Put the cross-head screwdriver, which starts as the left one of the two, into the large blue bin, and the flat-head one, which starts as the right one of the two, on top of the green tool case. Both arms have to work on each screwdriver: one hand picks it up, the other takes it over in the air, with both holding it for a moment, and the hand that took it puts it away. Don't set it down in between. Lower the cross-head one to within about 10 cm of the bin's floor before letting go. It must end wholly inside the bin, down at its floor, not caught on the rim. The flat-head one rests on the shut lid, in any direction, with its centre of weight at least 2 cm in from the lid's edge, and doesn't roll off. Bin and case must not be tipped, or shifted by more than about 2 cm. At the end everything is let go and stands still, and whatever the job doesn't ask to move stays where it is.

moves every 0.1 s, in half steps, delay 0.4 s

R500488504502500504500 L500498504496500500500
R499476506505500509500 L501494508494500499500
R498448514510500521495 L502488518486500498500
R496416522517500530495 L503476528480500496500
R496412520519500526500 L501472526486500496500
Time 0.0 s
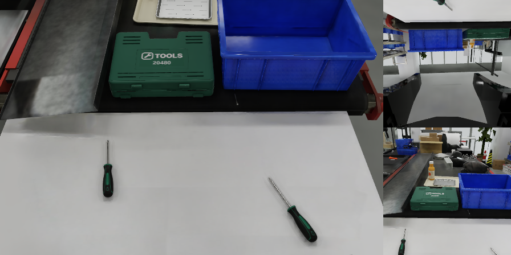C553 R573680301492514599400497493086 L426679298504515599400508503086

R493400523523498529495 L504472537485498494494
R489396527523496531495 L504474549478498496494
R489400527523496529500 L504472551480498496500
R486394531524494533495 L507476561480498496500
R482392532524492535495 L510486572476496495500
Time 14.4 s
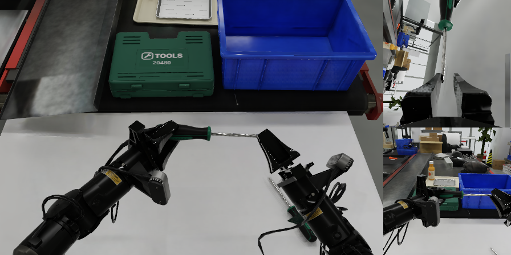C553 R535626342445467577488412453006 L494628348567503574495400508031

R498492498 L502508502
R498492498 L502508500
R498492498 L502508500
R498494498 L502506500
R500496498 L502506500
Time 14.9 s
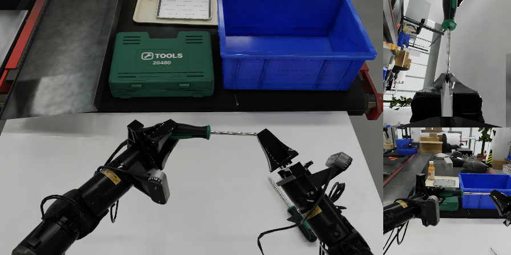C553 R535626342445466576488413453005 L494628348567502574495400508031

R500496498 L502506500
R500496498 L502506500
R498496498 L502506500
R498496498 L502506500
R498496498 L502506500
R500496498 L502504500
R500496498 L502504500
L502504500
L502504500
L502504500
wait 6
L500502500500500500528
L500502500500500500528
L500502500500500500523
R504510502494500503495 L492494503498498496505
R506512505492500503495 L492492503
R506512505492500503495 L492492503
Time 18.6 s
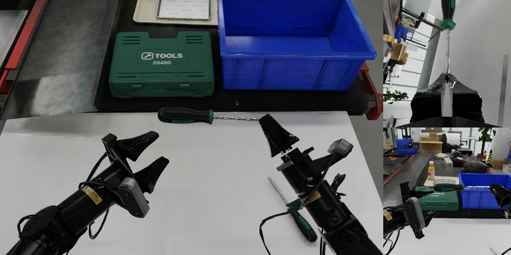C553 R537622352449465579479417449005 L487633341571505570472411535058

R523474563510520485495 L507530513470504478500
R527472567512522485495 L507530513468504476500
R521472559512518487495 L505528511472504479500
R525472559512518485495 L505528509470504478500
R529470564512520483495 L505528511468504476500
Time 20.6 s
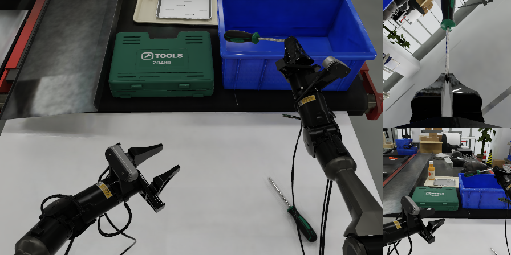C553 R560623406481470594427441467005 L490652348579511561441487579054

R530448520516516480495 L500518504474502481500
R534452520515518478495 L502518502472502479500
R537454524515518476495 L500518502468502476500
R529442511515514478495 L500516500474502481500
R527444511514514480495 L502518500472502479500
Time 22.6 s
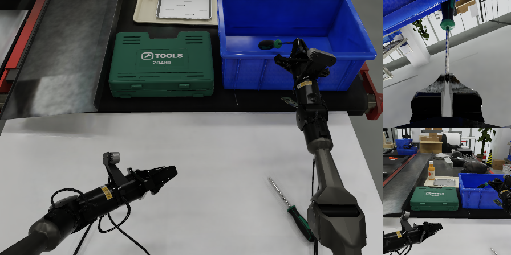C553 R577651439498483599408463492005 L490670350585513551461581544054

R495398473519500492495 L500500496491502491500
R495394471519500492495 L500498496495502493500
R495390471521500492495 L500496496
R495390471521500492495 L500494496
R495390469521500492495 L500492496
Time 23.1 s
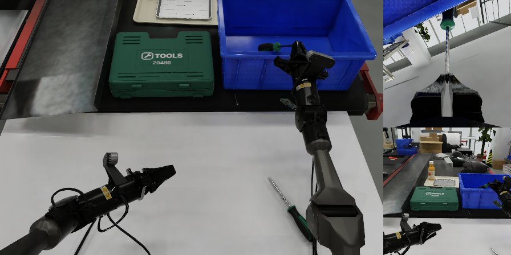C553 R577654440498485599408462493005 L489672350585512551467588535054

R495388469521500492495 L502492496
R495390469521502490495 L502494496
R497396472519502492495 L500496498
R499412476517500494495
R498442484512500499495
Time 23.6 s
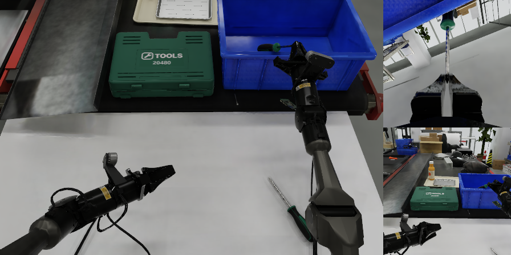C553 R577654440498485599408462492005 L489672350586512550469589533054

R499476494
R500504502
R500516504
R497522506
R497522506
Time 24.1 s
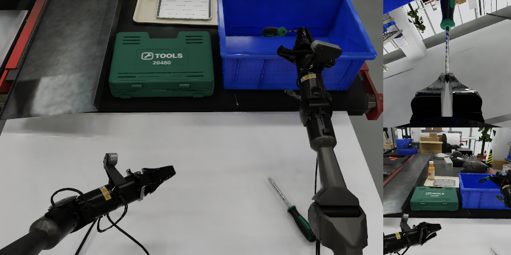C553 R577638436498474597406467489005 L490672349586511549469589534054

R498508502
hold
hold
hold
hold
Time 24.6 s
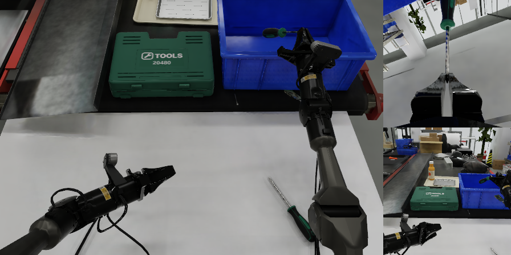C553 R577640437498476597406466490005 L489672349586511550469589534054

R498494500
R498494500
R498496500
R500506502
R500510502
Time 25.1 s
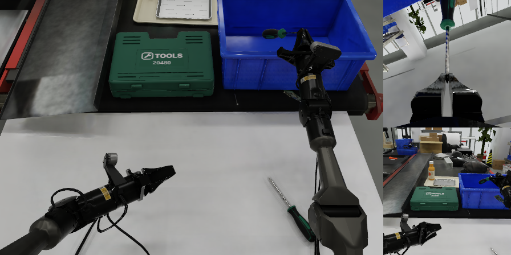C553 R577641437498476597406466490005 L489672349586511550469589534054

R500510502
R500508502
hold
R500494498
R500494498
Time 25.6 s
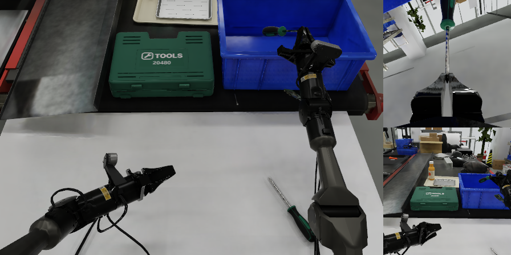C553 R577640437498476597406466490005 L489672349586511550469589534054

R500504502
R502512504498500500495
R501530508496500500495
R502548514492500499495
R502554516492500501495
R502556516492500499495
R503548512492500499495
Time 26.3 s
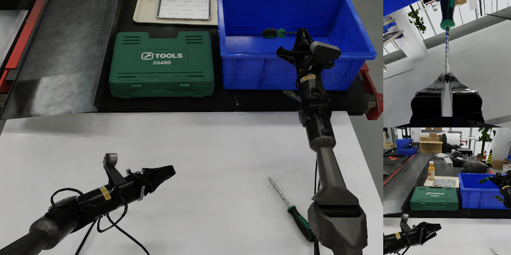C553 R577641437498476597406466490005 L489672349586511550469589534054

R503536510
R505528509
R505524507
R503524506496500500495
R506522505
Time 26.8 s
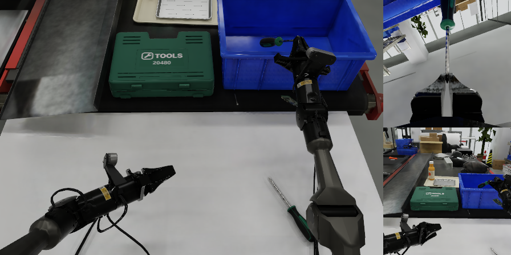C553 R577649439498481598406466491005 L489672349586511550469589534054

R506522505
R505524507496502500495
R506522505
R506516505
R504512502
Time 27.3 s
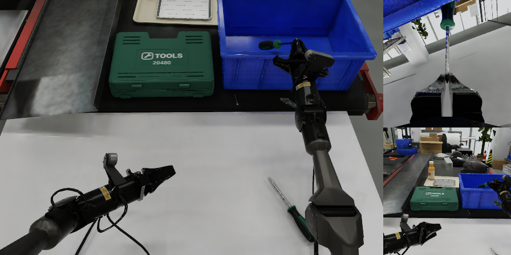C553 R576652440498482598407465491005 L489672349586511550469589534054

R504508502498500498531
R504508502498500500531
R504506502498500500523
R504512502496500498505
R504518504
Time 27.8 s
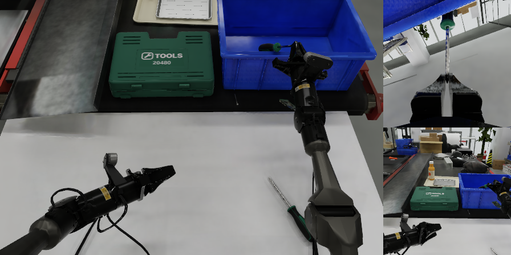C553 R577654440498483599407465492012 L489672349586511550469589534054

R504522504
R506518503
R506516503
R504506500
R502494500
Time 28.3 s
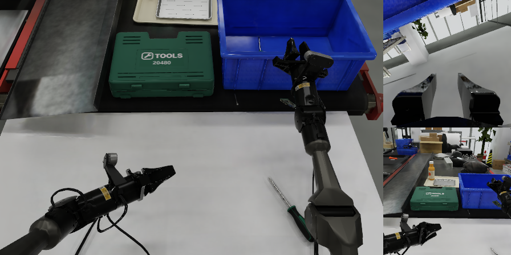C553 R576652440497482598407466491035 L489672349586511550469589534054

R500494500
R500494498
hold
hold
R500492498
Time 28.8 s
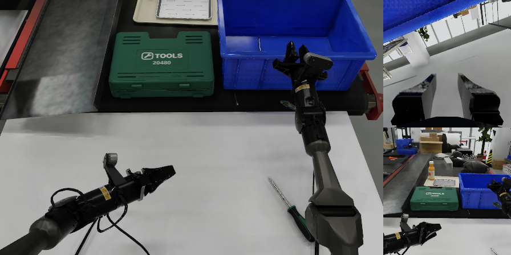C553 R577655440498484599407465492035 L489672349586511550469589534054

R500486498
R500488498
R500490498
hold
hold
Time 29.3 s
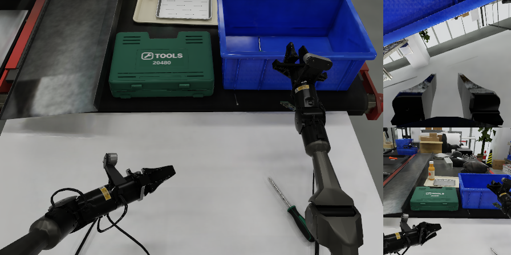C553 R577656440498485599407465493035 L489672349586511550469589534054

R500502498
R500502496
R499504488
R500504482
R501508472500500498500
R504510466498502498500
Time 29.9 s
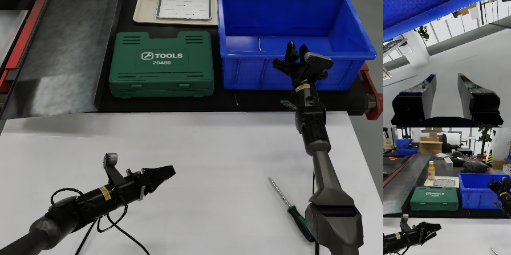C553 R577655440498484599407465492035 L489672349586511550469589534054

R506526466489502495500
R510542469479504490500
R513564473468504484500
R515580476460506479500
R515594474452504478506
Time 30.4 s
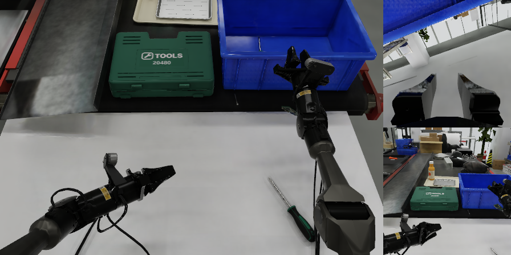C553 R577656435497486599406466493035 L489672349586511550469589534054

R514602469448502476506
R512604461448500478506
R513602455448500478500
R508580465462500484500
R507578460464498484500
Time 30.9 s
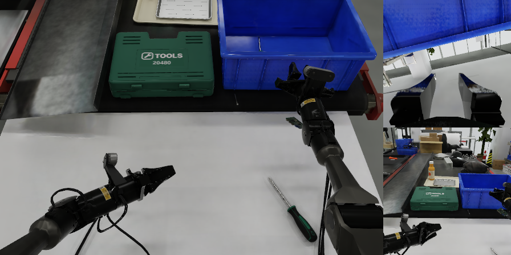C553 R580668428499510599402478501040 L489672349586511550469589534054

R505582452461496486500
R505576456465496490500
R506580450463496488505
R505586442459494487505
R504582446461494490500
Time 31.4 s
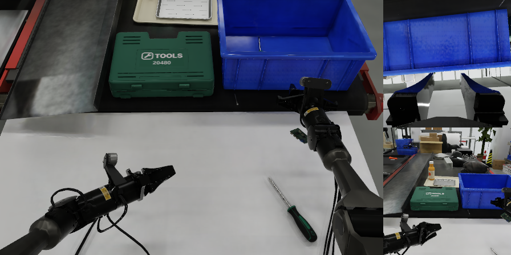C553 R581679419501535594400492504042 L489672349586511550469589534054

R503584440461494491500
R502586432459492491500
R500584434461492491500
R500586428459492491500
R499588419457492493500
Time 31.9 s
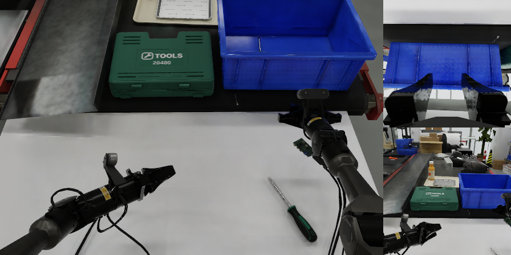C553 R583687409501553585400502500047 L489672349586511550469589534054

R499588419457490493500
R498588413455488491506
R496588409453488493506
R495588407452488495500
R493588401452488495500
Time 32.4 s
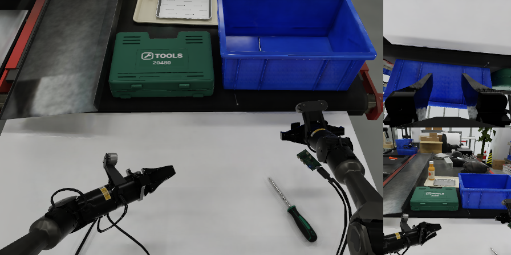C553 R583695396501568573401508493047 L489672349586511550469589534054

R494588395452488495500
R492590390450486496500
R493588386450486496505
R491586384448484498505
R490584380448486500500
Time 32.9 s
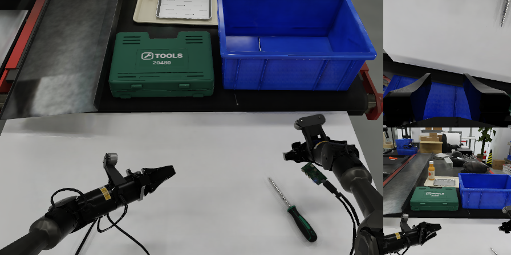C553 R583701382500581559402512484052 L489672349586511550469589534054

R489576404456490501500
R487574400455490503500
R486574390451488503500
R486578376445486502500
R486574392451490504500
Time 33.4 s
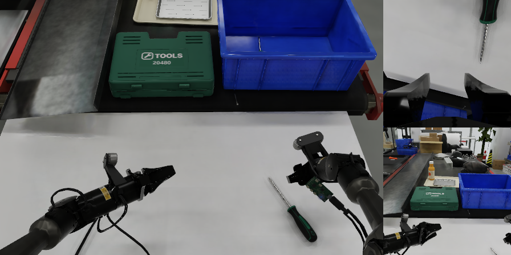C553 R583706366499590543405512472056 L489672349586511550469589534054

R486570396453490505505
R485566400455490505505
R485566400453490505500
R485564404455492505500
R484562410457494507500
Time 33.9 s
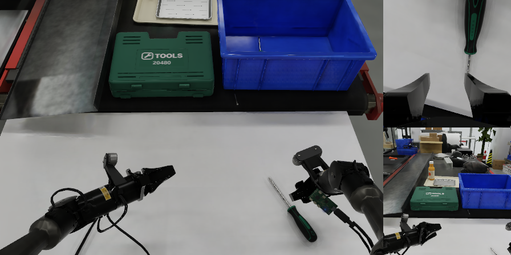C553 R583708355498595532407510464058 L489672349586511550469589534054

R486562414459496507500
R487560424461496506500
R486560426461496506500
R484558426461496506500
R485558422459496507500
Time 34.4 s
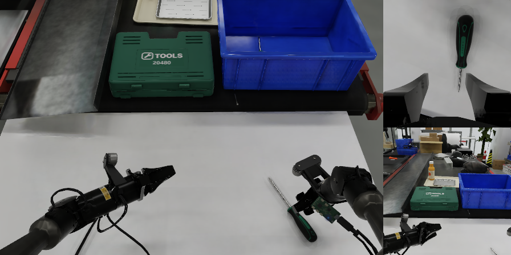C553 R582709348498597525409508460061 L489672349586511550469589534054

R485558420459496507500
R485558422461496506500
R486558428463498506500
R485556434463498506500
R485556436463498506500
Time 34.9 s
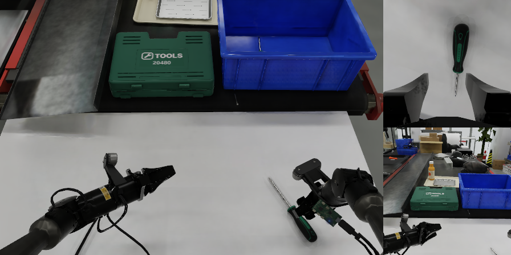C553 R582709345497598521410507457061 L489672349586511550469589534054

R485554438465498506500
R485554438465500506500
R488550444467498506500
R489538456475500505500
R491520471483500504500
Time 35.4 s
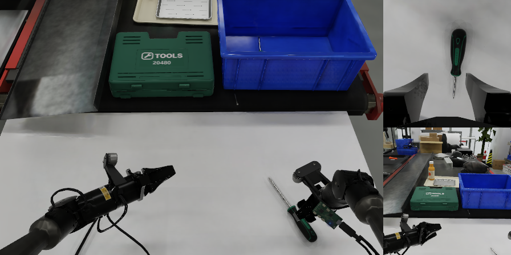C553 R582710343497598519410505457061 L489672349586511550469589534054

R496508483492500501500
R497502492
R498502496
hold
hold
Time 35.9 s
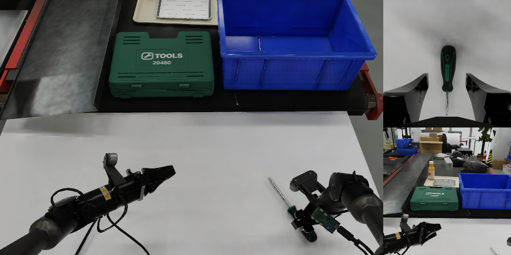C553 R581716337495600507410498457061 L489672349586511550469589534054

hold
R500512500
R500524502
R500536504
R499538508
R501536512
R501526512
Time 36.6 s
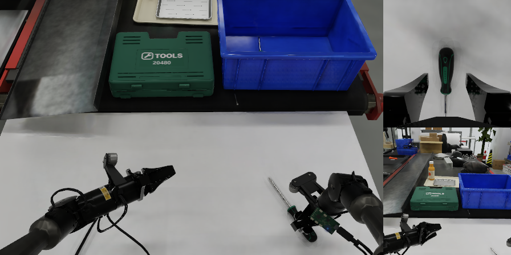C553 R580717336495600505410497456061 L489672349586511550469589534054

R501520510504500500493
R499516510504500500493
R499516510504500500495
R501512508
R499512508504500500492
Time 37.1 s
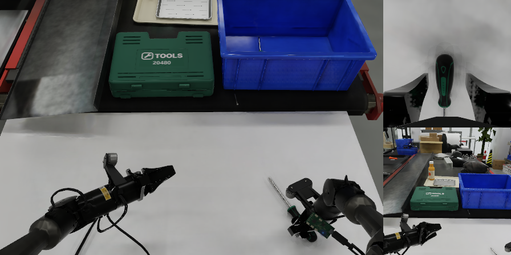C553 R580724336495600504410497457059 L489672349586511550469589534054

R499512508504498500492
R501510508504498500493
R501508508
R501504508504500500460
R501500508504500500460
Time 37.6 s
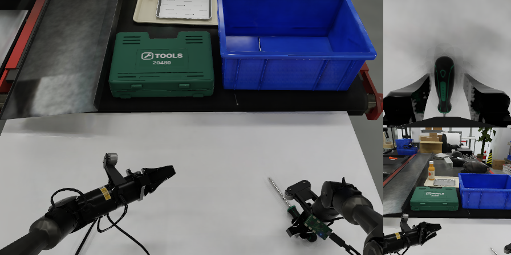C553 R580727336494600504410496457047 L489672349586511550469589534054

R501500506502500500469
R501500506502500498469
R501500506502500500469
R501498506
R501498506
